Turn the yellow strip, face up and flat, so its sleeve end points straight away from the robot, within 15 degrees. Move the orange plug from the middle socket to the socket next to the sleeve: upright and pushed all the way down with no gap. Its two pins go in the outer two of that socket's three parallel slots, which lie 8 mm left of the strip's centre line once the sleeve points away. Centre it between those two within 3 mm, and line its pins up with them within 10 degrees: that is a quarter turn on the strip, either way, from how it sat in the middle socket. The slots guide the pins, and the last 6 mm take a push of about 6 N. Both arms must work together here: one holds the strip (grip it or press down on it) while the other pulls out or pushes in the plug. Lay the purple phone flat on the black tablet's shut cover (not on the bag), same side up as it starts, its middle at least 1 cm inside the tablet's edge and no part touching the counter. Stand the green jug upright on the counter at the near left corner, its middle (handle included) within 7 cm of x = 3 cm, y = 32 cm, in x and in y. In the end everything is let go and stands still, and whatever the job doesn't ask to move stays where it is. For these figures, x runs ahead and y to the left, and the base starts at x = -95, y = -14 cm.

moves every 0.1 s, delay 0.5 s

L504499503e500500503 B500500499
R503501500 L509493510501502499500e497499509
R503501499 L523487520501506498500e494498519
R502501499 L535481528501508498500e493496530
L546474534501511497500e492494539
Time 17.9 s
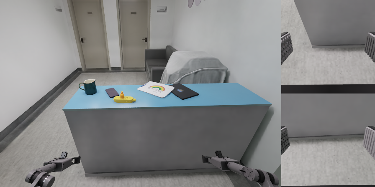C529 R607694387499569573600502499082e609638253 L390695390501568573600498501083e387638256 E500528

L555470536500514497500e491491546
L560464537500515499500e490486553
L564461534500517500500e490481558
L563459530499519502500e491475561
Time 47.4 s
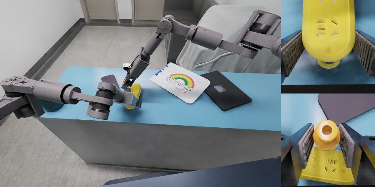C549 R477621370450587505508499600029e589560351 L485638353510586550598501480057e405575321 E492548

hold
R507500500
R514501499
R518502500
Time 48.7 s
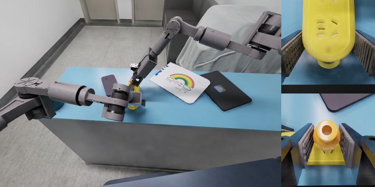C549 R485623371450587503507500600029e596561351 L488638353503586550600501493057e413576320 E492548

R501507500
R501506500
R500505500
R500505500
R500504499
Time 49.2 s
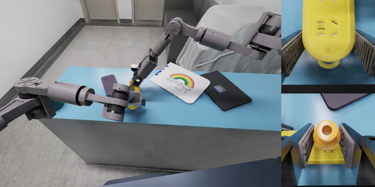C549 R485624371450587503507500600029e597561351 L488638353503586550600501493057e413576320 E492548

R500504499
R500504500
R500505500
R500504500
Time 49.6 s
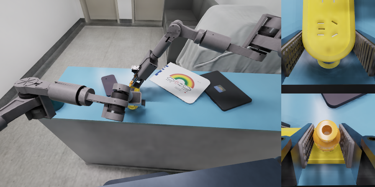C549 R485626371450587504507500600029e597562351 L487638353503586551600501493057e413576320 E492548

R500503500
R500503500
R500504499
R500503500
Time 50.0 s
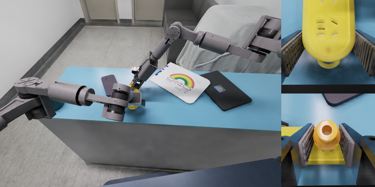C549 R485628371450586504507499600029e597563351 L487638353503586550600501493057e413576320 E492548

R500504500
R500504500
R500503500
R500500500
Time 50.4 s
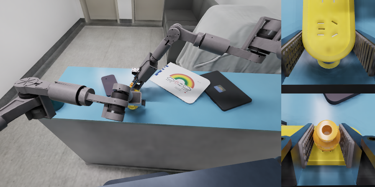C549 R485629371450587504507499600029e597564350 L488638353503586550600501493057e413576320 E492548

hold
hold
hold
R500501500500500500523 L501500500500501500524
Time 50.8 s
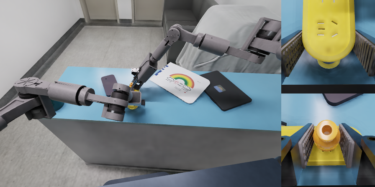C549 R485629371449586504506499600029e597564350 L487638353503586550600500494057e413576320 E492548

R500501500500500500523 L501500500500501500524
R500501500500500500522 L500500500500500500523
R500501500500500500508 L500500500500498499510
hold
hold
